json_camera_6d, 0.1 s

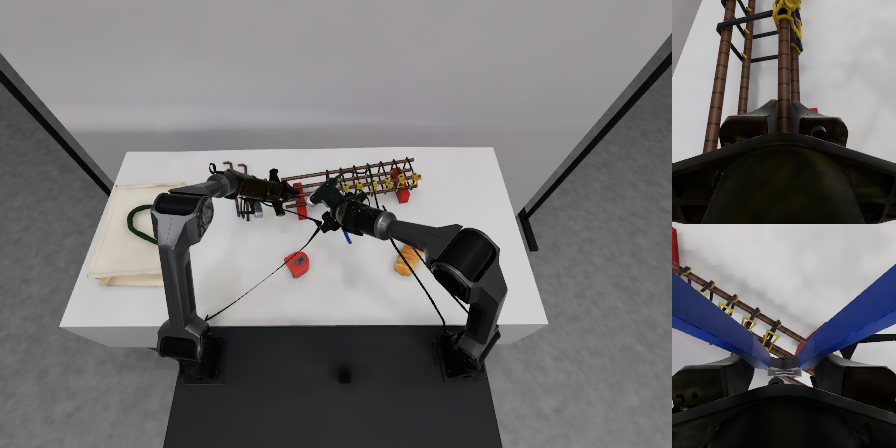R 8 -39 964, -13 -11 99, -76 65 -3, 51. L -128 -87 1087, 65 7 75, 19 95 -26, 12. Camera 1003, 1 -51 -86
{"right": {"position": [0.008, -0.039, 0.964], "rotation": [0.636, 0.753, 0.168, -0.760, 0.649, -0.033], "gripper": 0.051}, "left": {"position": [-0.128, -0.087, 1.087], "rotation": [0.733, -0.311, -0.605, 0.192, 0.948, -0.255], "gripper": 0.012}}

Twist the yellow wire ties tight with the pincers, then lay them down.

{"right": {"position": [0.012, -0.038, 0.962], "rotation": [0.955, 0.258, 0.144, -0.272, 0.959, 0.082], "gripper": 0.047}, "left": {"position": [-0.128, -0.087, 1.087], "rotation": [0.733, -0.311, -0.605, 0.192, 0.948, -0.255], "gripper": 0.000}}
